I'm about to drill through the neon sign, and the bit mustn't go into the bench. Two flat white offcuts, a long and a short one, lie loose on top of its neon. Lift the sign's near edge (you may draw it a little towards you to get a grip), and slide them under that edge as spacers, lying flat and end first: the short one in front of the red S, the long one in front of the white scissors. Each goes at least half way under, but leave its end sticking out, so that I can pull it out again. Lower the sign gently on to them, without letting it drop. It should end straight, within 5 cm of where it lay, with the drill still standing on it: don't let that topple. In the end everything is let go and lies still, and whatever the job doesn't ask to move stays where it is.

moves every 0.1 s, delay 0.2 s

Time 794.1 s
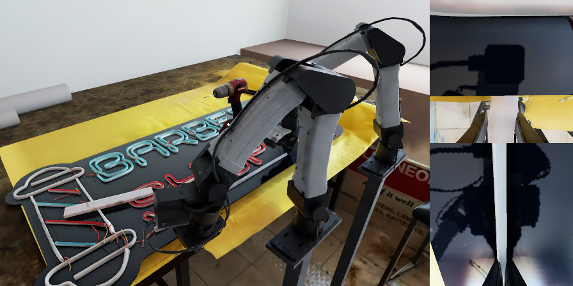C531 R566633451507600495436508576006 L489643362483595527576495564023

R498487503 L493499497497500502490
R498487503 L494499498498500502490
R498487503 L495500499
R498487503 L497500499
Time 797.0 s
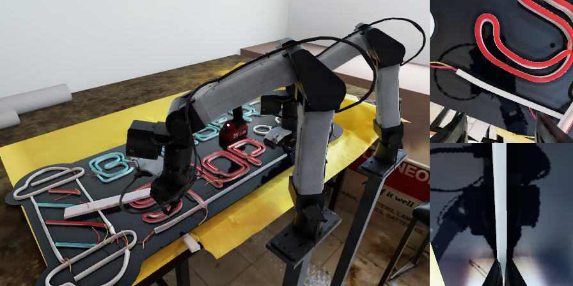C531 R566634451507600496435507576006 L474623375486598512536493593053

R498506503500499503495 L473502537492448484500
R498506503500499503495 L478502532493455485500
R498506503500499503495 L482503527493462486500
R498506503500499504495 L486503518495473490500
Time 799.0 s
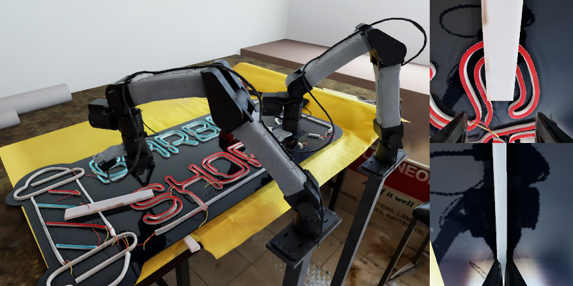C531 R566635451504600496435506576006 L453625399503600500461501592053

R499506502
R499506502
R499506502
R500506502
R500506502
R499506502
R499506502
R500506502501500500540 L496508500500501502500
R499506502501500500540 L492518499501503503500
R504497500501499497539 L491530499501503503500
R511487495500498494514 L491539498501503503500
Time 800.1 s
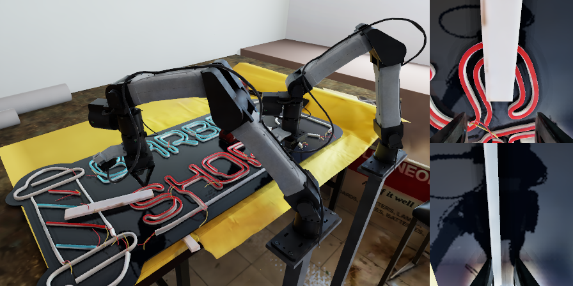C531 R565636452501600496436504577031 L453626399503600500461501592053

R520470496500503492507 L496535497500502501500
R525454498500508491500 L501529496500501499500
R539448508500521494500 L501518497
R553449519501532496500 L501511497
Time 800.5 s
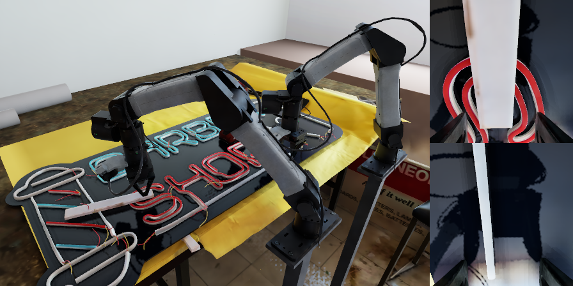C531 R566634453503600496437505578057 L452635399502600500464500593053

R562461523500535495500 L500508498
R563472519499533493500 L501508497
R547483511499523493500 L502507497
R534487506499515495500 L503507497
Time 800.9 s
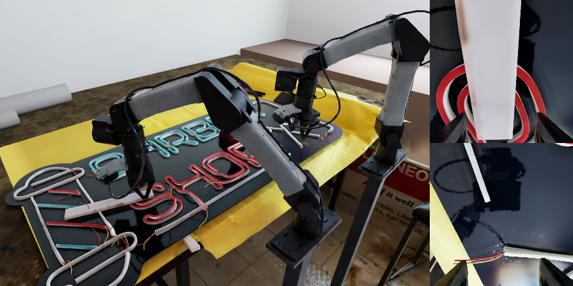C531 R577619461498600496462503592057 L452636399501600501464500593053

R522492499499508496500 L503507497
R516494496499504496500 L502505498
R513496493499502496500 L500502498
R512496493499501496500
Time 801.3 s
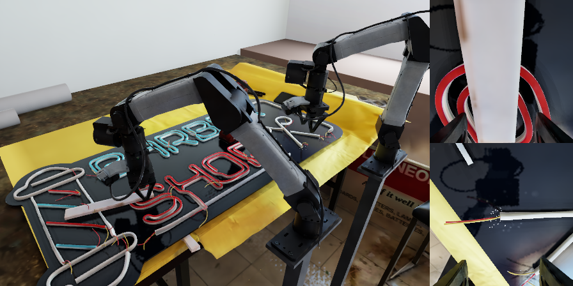C531 R584616465498600496477503597057 L453638399502600500465501594053

R512496493499501496500
R511496494499501496500
R510497494499501496500
R507498496500500497500
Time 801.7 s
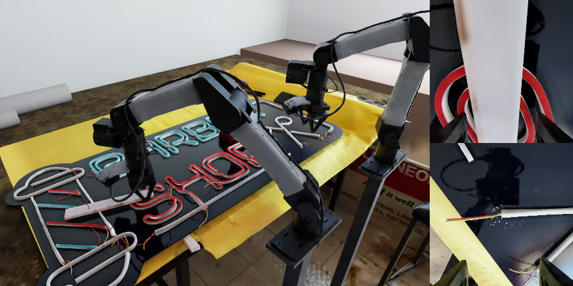C531 R585616464499600496479504598057 L453638398503600500465501594053

R504499498
hold
hold
hold
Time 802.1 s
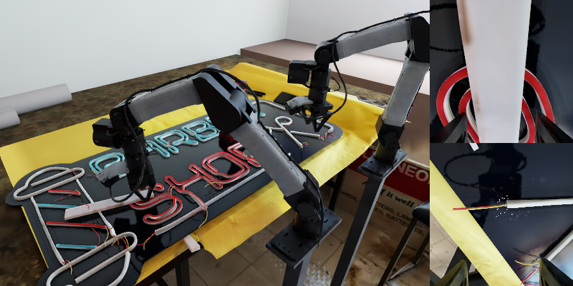C531 R587615464502600495480505598057 L453638398503600500465501594053

hold
hold
hold
L500500501500500500460
L500500501500500500460
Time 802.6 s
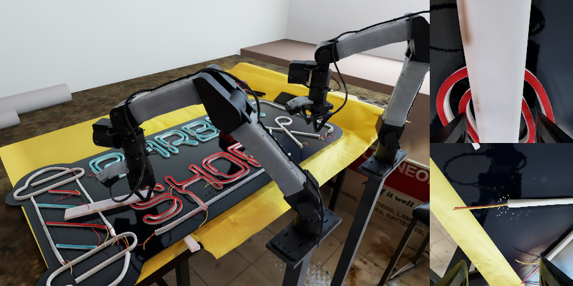C531 R587615463502600495480505598057 L453638398503600500465501594053

L500500501500500500465
L500500501500500500470
L500500500500500500470
L500500501500500500470
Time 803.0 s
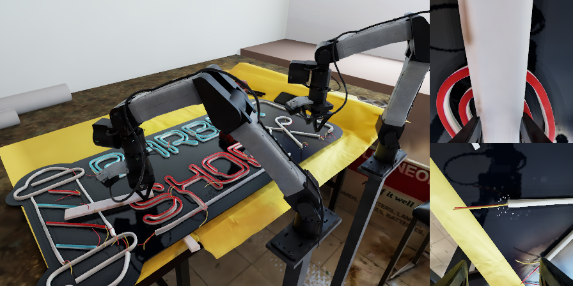C531 R587615463502600495480505598057 L453638398503600500465501594030

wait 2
L502491500499500499490
L503482500499499498490
L510471506500499500490
L517463513501498502490
L539469523501498503490
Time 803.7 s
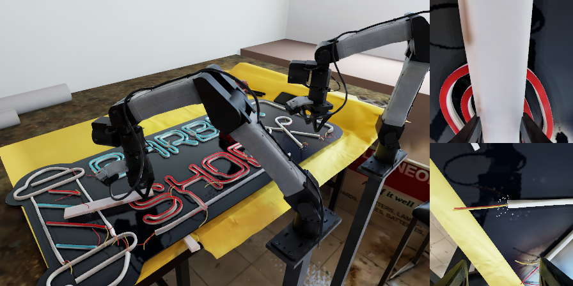C531 R587615463502600495480505598057 L453636398503600500464501593030

L555470535502500505490
L568475541502501505490
L566480542503500506490
L565485539503499505490
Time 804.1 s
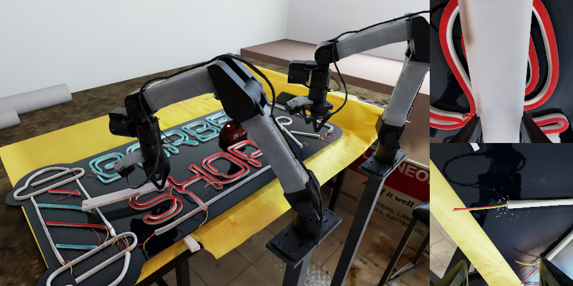C531 R587615463502600495480505598057 L467632404506600499465503594030

L565488537503498505490
L566488537503498505490
L567488537503497504490
L567489536503497504490
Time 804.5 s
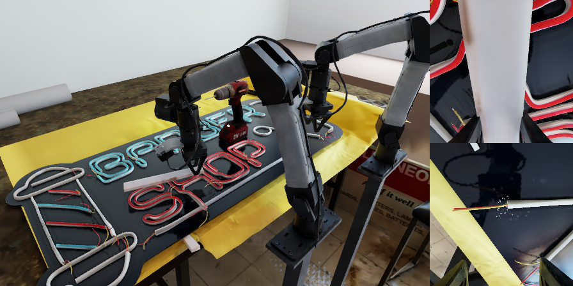C531 R587615463502600495480505598057 L491630416506600498470504595030

L568490535503496503490
L569491535503497503490
L568491536504497503490
L561497535506498503490
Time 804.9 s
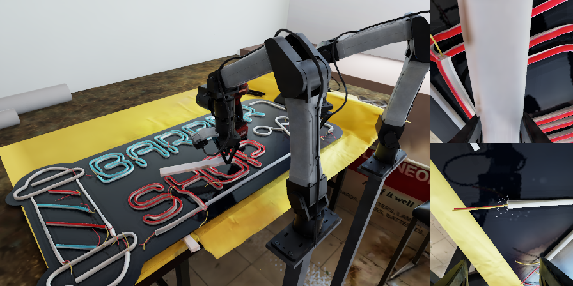C531 R587615463502600495480505598057 L514629428505600497475504597030

L554503532506499502490
L532515520506499502490
L515524511504499502490
L504526499501498501490
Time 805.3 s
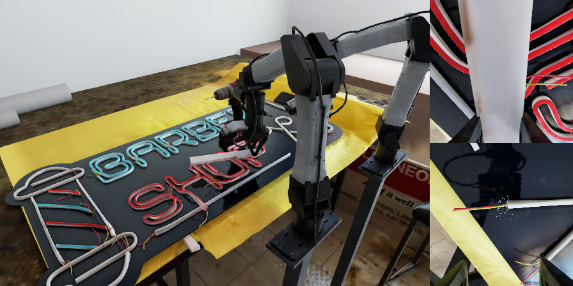C531 R587615463502600495480505598057 L535630440503600500480501598030

L502521494498498500490
L501511496
L501504498
hold
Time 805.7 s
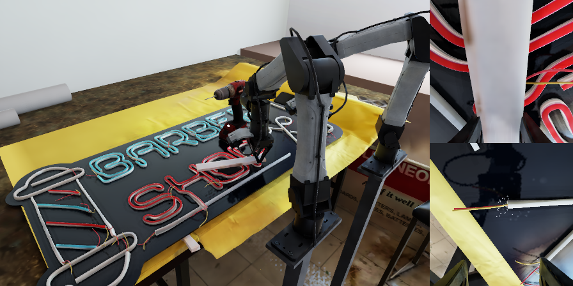C531 R587615463502600495480505598057 L538637439503600499480502598030

L501501497
L501501497
L501501497
L501500497
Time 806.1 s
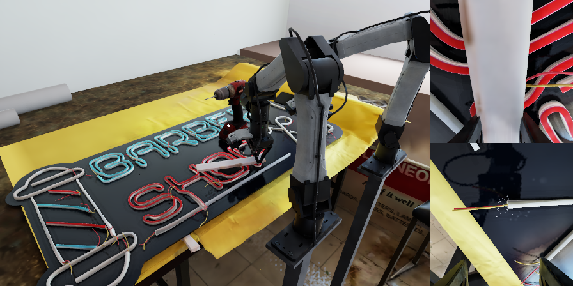C531 R587615463502600495480505598057 L538637440503600499480501598030

hold
L500499498
L500499498
L500499498
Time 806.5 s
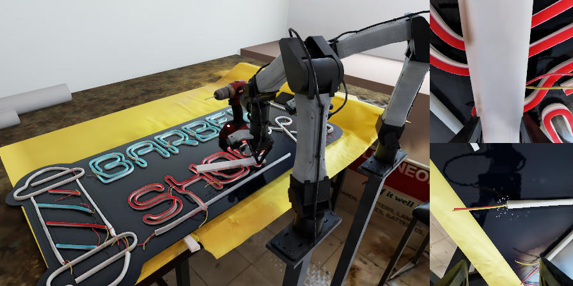C531 R587615463502600495480505598057 L538638439503600499479501598030

hold
hold
hold
hold
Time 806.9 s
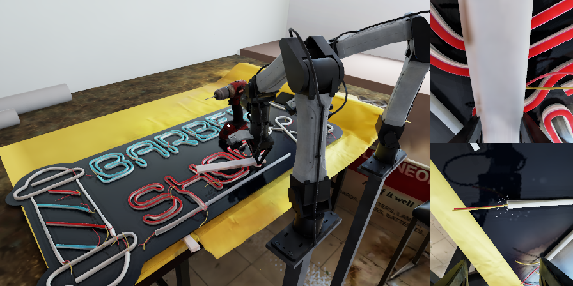C531 R587615463502600495480505598057 L538638439503600500479501598030

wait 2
L500499499500501500516
L500499499500501500516
L500499500500501500514
L500498502
L499498503
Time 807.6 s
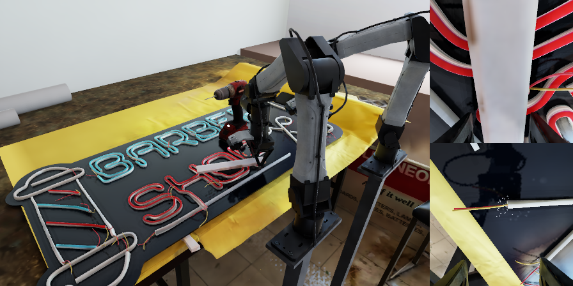C531 R587615463502600495480505598057 L538638438503600499479502598044

L499498503
L500489500500500500500
L501480497499501500500
R492501496500501500500 L495465491499499500500
R485501492500502500500 L490455485499498500500
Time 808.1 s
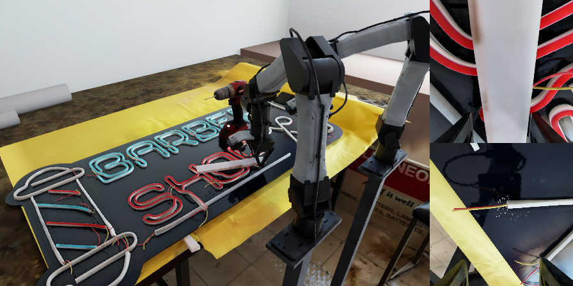C531 R587615463502600495480505598057 L538637438503600498479503598045

R470503485500504500500 L472467470500492501500
R458504481500506501500 L457483456501487501500
R446505475500506501500 L449499441499483501500
R442506470500506500500 L450507436497483500500
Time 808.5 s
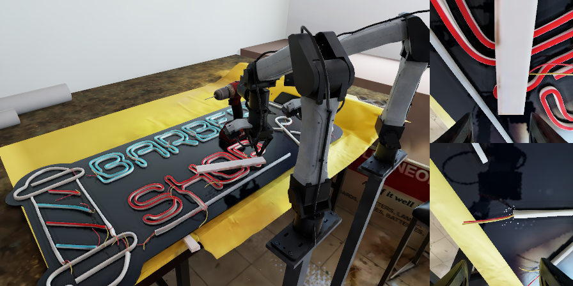C531 R582616460503600496479505598057 L533625434502600502474499596045

R438506468500505500500 L452508438497484500500
R439506467499505499500 L451507440498485501500
R447506471499504498500 L454506446499486502500
R454506475499504498500 L457505452500487503500
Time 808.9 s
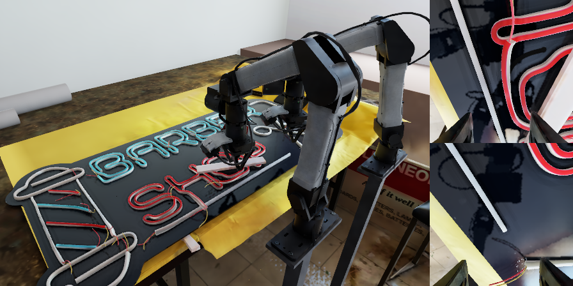C531 R562618450503600496478504598057 L516625413502600501451500587045

R468505481499503498500 L472510469500491502500
R476504486499501499500 L485516482499494500500
R489503492 L494516494
R496503497 L496513499
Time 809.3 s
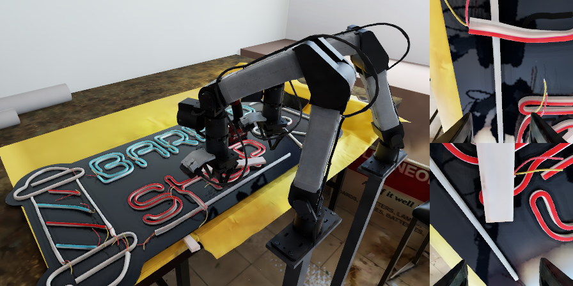C531 R545619442501600497478503598057 L505626397501600501436500577045

R501503499499502497500 L495509500
R501503499499502498500 L495508500
R500504499 L496508500
R500504499 L496507500
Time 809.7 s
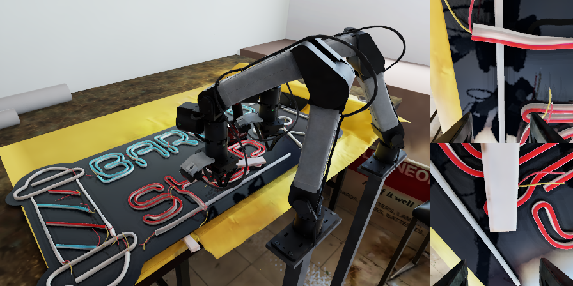C531 R543619441501600497478503598057 L505628397502600500436501577045

R500503499 L497504499
R500502499 L498502499
hold
hold
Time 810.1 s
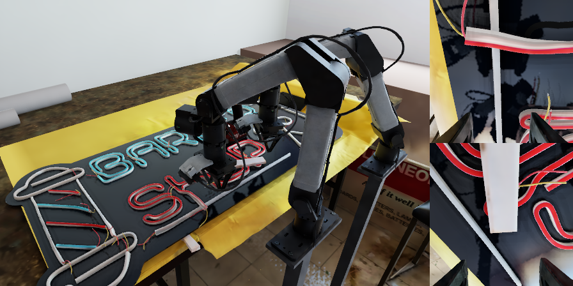C531 R543620441502600496479504598057 L504630397502600500436501577045

hold
hold
R497505501 L498506498501501501480
R493511501500498501500 L496513497501501502480
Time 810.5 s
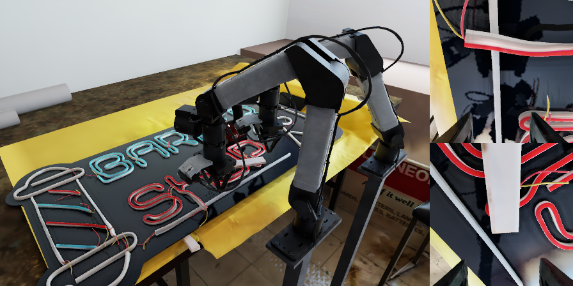C531 R543620440502600496480505598057 L504630397502600500436501577045

R489522501500497502500 L495520498501501502490
R485531501500496504500 L493523501502500503500
R489532500500497503500 L495519502501500502500
R495531500 L498514501501500501500
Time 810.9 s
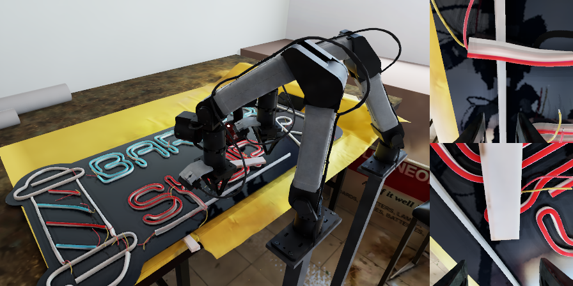C531 R542623440502600496479505598057 L504635395502600500436502577025

R500524500500498500500 L498506502
R503518501500498499500 L498502502
R503512501 L498500502
R502509501 L498500502
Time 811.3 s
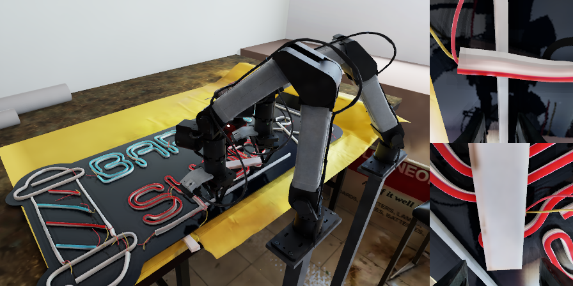C531 R541631440502600496479505598057 L504639395502600500436502577025

R502508500
R502507500
R502507500
R503507501
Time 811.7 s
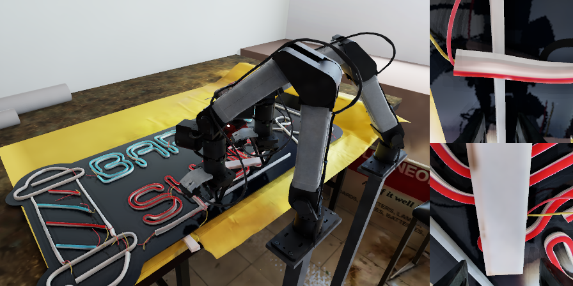C531 R541632440502600496479505598057 L504639395502600500436501577025

R503506501
R502504500
hold
hold
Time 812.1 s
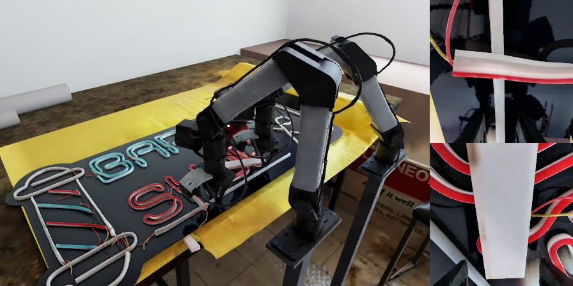C531 R542633440502600496477505597057 L504639395501600500436501577025

hold
hold
hold
R500500500500500500460 L500499501500500500474
R500499500500500500460 L500499500500500500474
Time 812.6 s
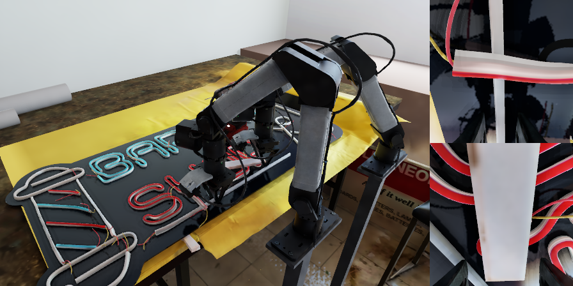C531 R542634440502600496477505597057 L504639395501600500436501577025

R500499500500500500461 L500499500500500500491
R500499500500500500471 L500499501500500500494
R500499500500500500471 L500499501500500500494
R500499500500500500471 L500499500500500500494
